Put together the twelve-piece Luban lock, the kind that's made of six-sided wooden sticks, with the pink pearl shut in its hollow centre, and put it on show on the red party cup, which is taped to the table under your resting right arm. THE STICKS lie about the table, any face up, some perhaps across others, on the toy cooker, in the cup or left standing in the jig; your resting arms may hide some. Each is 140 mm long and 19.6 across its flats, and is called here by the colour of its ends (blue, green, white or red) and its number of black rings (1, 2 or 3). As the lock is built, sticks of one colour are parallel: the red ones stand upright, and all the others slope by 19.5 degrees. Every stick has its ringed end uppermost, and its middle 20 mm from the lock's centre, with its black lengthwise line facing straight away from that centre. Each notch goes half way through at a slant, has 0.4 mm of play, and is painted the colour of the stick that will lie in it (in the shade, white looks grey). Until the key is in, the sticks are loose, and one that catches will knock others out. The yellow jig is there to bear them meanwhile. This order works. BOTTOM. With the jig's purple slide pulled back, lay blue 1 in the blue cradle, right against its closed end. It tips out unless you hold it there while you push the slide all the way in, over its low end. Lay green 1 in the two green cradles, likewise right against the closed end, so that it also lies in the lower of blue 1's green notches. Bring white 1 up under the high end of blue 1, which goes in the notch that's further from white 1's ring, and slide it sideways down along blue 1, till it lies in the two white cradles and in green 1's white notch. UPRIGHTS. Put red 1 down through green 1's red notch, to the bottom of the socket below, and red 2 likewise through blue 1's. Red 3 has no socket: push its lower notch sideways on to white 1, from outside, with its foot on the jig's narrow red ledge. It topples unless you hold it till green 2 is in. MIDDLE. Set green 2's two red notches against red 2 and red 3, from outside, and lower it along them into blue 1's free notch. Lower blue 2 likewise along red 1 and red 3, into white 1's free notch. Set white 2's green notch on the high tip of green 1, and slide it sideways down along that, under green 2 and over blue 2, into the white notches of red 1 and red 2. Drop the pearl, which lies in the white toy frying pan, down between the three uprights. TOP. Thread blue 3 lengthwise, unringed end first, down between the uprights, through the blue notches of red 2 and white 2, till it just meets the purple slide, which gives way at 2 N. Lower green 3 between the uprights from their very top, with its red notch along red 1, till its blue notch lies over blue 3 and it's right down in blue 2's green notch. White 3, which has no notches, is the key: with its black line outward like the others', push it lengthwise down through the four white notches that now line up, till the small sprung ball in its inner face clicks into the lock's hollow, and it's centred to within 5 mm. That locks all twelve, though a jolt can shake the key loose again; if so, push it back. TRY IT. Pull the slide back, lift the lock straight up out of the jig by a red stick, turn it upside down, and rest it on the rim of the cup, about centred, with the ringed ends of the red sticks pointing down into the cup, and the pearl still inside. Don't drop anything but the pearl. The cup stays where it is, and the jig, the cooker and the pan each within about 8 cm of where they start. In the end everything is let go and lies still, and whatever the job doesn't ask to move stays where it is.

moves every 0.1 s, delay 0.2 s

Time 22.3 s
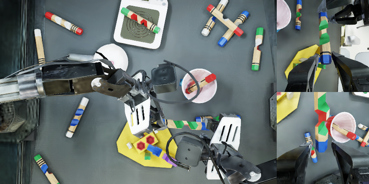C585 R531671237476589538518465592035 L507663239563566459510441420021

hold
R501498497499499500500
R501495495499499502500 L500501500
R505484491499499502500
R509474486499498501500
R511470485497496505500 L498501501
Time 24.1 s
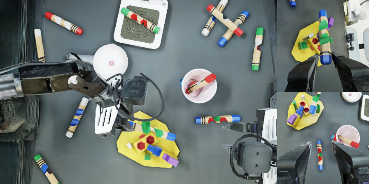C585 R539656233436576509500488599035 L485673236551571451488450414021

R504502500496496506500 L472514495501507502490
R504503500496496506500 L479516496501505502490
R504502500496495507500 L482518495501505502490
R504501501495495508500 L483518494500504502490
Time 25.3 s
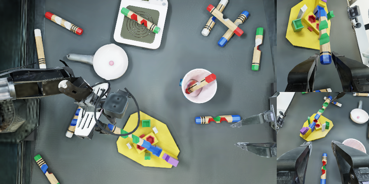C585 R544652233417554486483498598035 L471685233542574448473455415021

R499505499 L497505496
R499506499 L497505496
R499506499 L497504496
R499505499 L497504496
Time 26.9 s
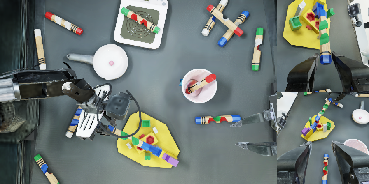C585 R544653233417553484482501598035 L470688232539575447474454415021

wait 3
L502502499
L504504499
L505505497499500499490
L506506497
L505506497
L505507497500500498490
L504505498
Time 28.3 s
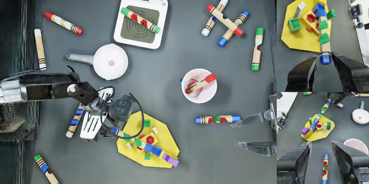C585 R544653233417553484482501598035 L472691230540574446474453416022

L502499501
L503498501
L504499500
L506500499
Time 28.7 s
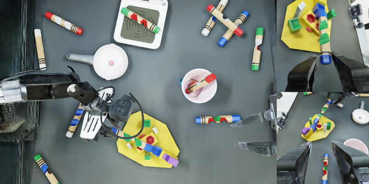C585 R544653233417553484482501598035 L472691230540574446473453416022

L507501498
L509500498
L510501497
L510501497
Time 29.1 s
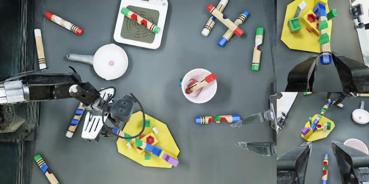C585 R544653233417553484482501598035 L473692230540574446474453416022

L510500497
L510499498
L510499498
L510499498
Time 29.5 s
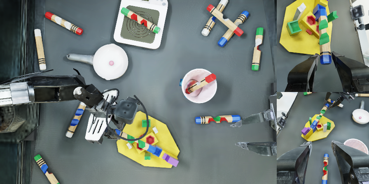C585 R544653233417553484482501598035 L475693229540574446474453416022

L511499498
L510499498
L511499498
L511499498
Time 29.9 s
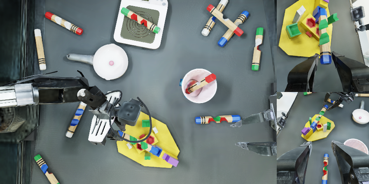C585 R544653233417553484482501598035 L477694228539574446474453416022

L507499499
L505499500
L504499501
L503498501
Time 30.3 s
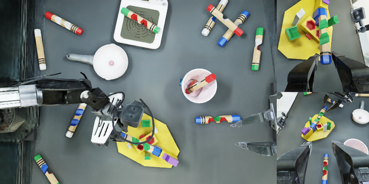C585 R544653233417553484482501598035 L478695227539574446473453416022

L503498501
L503498501
L503499501
L503498501
L503499501
L503499501
L501499500
L499501499500501500490
L500500500500501502490
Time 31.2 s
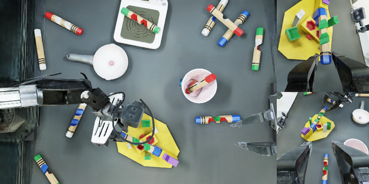C585 R544653233417553484482501598035 L478695227540574446473453416022

L502499500501502504490
L502499501501501504490
L502499501
L502499500
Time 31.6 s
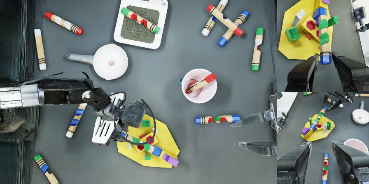C585 R544653233417553484482501598035 L479695227538575446473453416022

hold
hold
hold
hold
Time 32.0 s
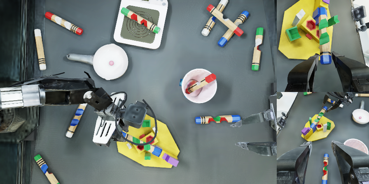C585 R544653233417553484482501598035 L479695227536576446473453416022

hold
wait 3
R493511490503498496465
R487520481506496492465
R485522475508493491479
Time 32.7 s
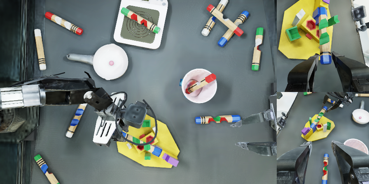C585 R544654233417554485483501599028 L479695227536576446473453416022

R483522475510493492500 L502499500
R482523477511494492500
R484520479510494493500
R484521478510493493500
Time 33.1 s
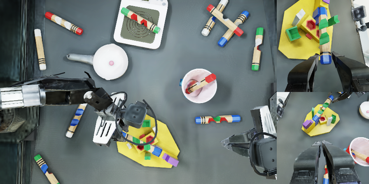C585 R539664226425565487478494597000 L479695227536576446473453416022

R483522478509494492500
R485520479508495493500 L502499500
R484520478509495493500
R483522476510494492500
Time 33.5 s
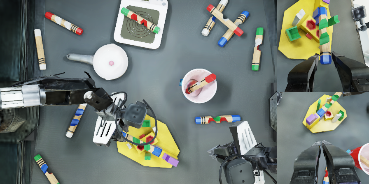C585 R533673219434575491470485594000 L479695227536576446473453416022

R485519478509494493500
R484520478508494493500
R483522477509494492500 L502500501
R485519478508494493500 L502499500
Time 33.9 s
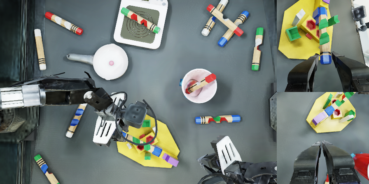C585 R528683213443582496463478590000 L479695227536576446473453416022

R486519482507495495500
R488518487505496496500
R489515490504497497500
R492508492502498499500
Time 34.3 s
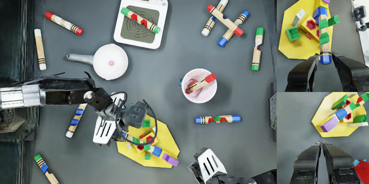C585 R523692207452587502456474586000 L479695227536576446473453416022

R494506495 L502499500
R495505497
R496505499
R497503501500500501500
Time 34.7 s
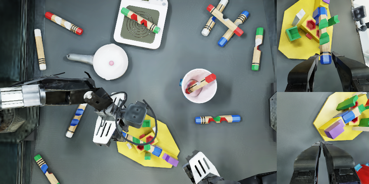C585 R521698205454589504454472584000 L479695227536576446473453416022

R498504502
R497504503 L502499500
R497502503
R499498502
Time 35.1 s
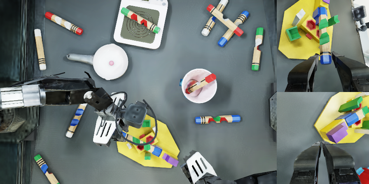C585 R520701205454589504453472584000 L479695227536576446473453416021

R500493501
R500492500
R500493500 L502500500
R499493500 L502500500
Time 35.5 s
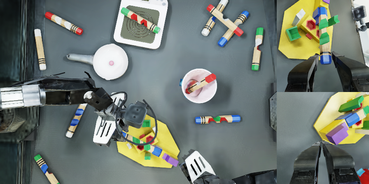C585 R519702206455589504453472584000 L479695227536576446473453416021

R499492500
R499492500
R499493500
R499493500
R499493500
R499496500
hold
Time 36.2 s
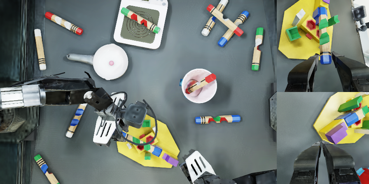C585 R519701206454589504454472584000 L479695227536576446473453416021

L502499500
hold
L502499500
hold
R500499500
R498498498 L502499501
R496498500499499501500
R493498501
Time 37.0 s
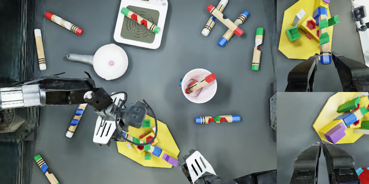C585 R519700206454589504454472584000 L479695227536576446473453416021

R493499501
R493499501
R492500501
R493500501
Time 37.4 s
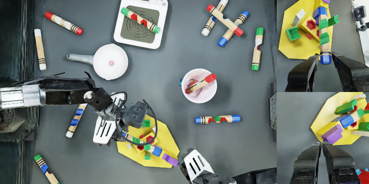C585 R518700207453588503453472584000 L479695227536576446473453416021

R492502503
R491502504
R492502504 L502499500
R491503504
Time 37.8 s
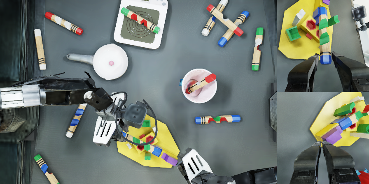C585 R516699207453588503453472583000 L479695227536576446473453416021

R490503504 L502499500
R491503504 L502500501
R495504503
R498505503
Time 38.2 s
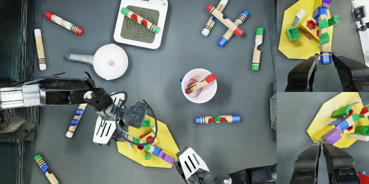C585 R514699208453588503453472584000 L479695227536576446473453416021

R498505503
R498505503
R499505503
R499505503
R499505503
R499506503
R499505503
R499505503
R500500500
R500500500
L502499500
hold
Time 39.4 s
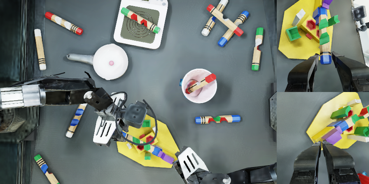C585 R514699208453588502453472584000 L479695227536576446473453416021

hold
R498503502
R496505503
R496505504
R497504503
R497502504
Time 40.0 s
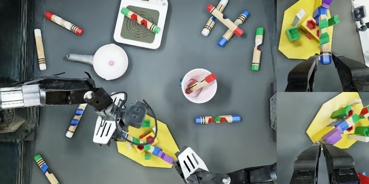C585 R514699208453588502452472583000 L479695227536576446473453416021

R497503504 L502499501
R497502504
R497503505
R497502504
R497502505
R497501505
R497501504 L501500501500500499517
R497501505 L501500501500500499517
R497501504 L501500500500500500514
R499501503
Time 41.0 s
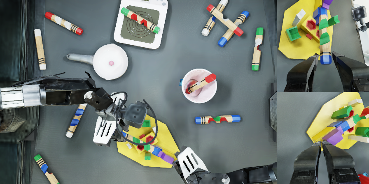C585 R514700208453588502452472584000 L479695227536576446474453416029

R498500502
R498500502
R499500503
hold
hold
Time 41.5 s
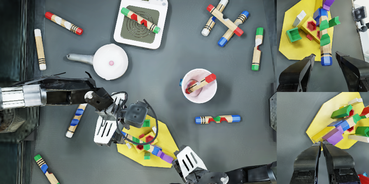C585 R513700208453588502453472584000 L479695227536576446474453416037

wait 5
R502497495 L501497502500499499500
R504492491499499501500 L500496506
R510482492499500501500 L496489511
R516473493499502501500 L491482516
R524477501497508500538 L489477517501498498500
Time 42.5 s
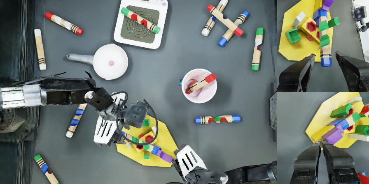C585 R513699209453588504453472584000 L479695227536576446473453416037

R531486508495514498538 L487477514502497497500
R533497513494517497528 L479475507505497493500
R532502514494518497508 L472474504507496490500
R523504509496512497500 L480483503505497492500
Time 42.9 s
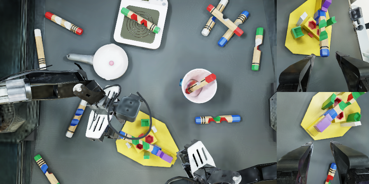C585 R519692214454588508466475591033 L475687232540576448473456415037

R523504509496512498500 L480485501506496492500
R526505512495515497500 L477484500507495491500
R529505516494518497500 L475477499508495487500
R529505518494519497500 L475478499509495487500
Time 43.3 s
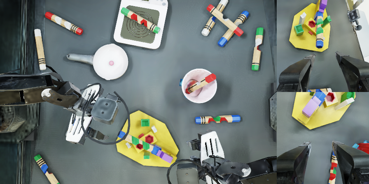C585 R525693220457590511485481597037 L469678233551574456472466410037

R530506519494519497500 L475479500509495487500
R530507519494519497500 L476479500509495487500
R531507519494519496500 L477479501509495487500
R530507518494519496500 L478479501509495487500
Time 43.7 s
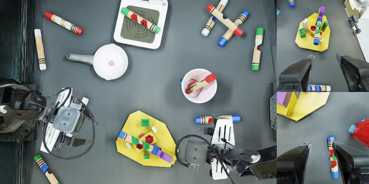C585 R533693229462591515511488599037 L460667232566567467474480406037

R530507518494519497500 L481482501509496488500
R530508517494519497500 L485484501509497489500
R530508518494519496500 L489488502508498491500
R529508518494519496500 L492492502507498493500
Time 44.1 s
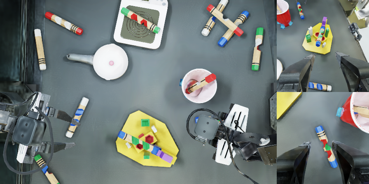C585 R540694238468593518536495593037 L453657232579557477478492403037

R529508518493519496500 L497499502505499496500
R529509517493519496500 L500504501504500499500
R529508517493519496500 L502507502
R529509516494519495500 L502508501
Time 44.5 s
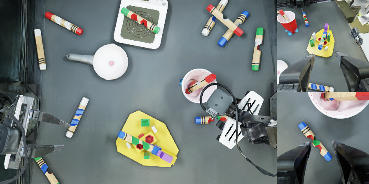C585 R548695247475595518559500581037 L450651232584550482479499402037

R529509517494519495500 L502509501
R528509516493519496500 L502508500
R528509516493519496500 L502507500
R527508516493519496500 L501505500
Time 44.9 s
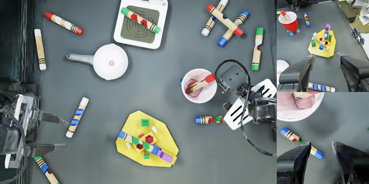C585 R556696256482597517578504563037 L450652232585550483480500402037

R528509515492518495500 L501503500
R528510515492518495500
R526509515492519495500
R525509515492519496500
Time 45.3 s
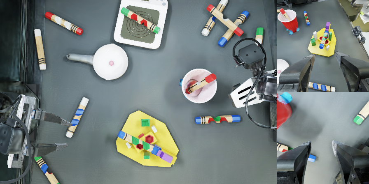C585 R564696265488598514592506539037 L450653232584552483480500402037

R524508514492519496500 L500500500
R523508515492519496500 L501500500
R522508513492518496500
R518507512492515497500
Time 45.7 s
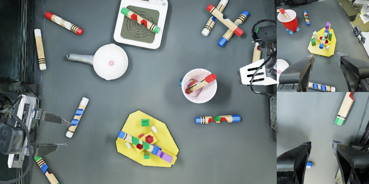C585 R572697274494599509599505513037 L450653232584552483480500402037

R512506508494511498500
R507509504495507499500
R503512500496504499500
R502513498497502499500
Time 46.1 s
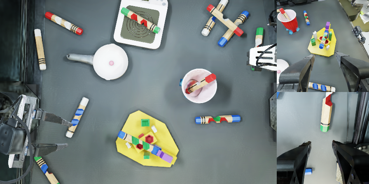C585 R579699281498600504600503492037 L450653232584552483480500402037

R502512496497501499500
R503512494496501499500
R503514493496501498500
R503513493496501498500
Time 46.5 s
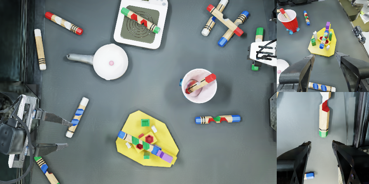C585 R580701283497600503599503486037 L450653232584552483480501402037

R501510493497500499500
R500507493497500499500
R499506492497499499500
R500505490497498499500
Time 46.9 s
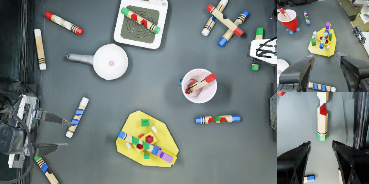C585 R581703284498600503599503483037 L450653232584552483480500402037

R499504491497498499500
R499505490497498499500
R499505491497498499500
R499504492498498499500
R500503493
R500502495
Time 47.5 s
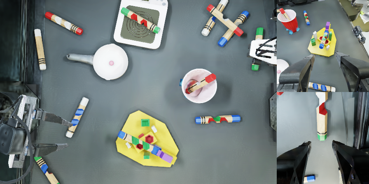C585 R581704284498600501598502483037 L450653232584552483480500402037

R500501498
hold
hold
hold
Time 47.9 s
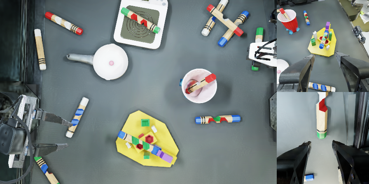C585 R581704282498600500599502484037 L450653232584552483480500402037

R500509501
R500515501
R499514501
R500513501
R500512501
R500511501
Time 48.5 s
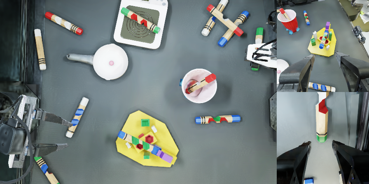C585 R581709282499600500599501484037 L450653232584552483480500402037

R500507500
R500506500
R501507500
R500508501
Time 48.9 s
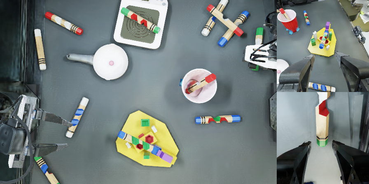C585 R581712282499600500599501484037 L450653232584552483480500402037

R500509501
R500506501
R500503500
hold
